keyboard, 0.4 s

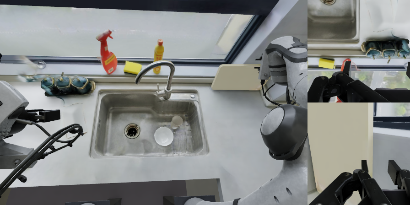R 622 637 583, -2 76 64, -2 -64 76, 40. L -312 469 188, -1 88 48, -100 0 -3, 89. Camera 867, 6 89 45, 100 -7 0

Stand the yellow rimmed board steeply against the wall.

R> d2 r36 s49 x1
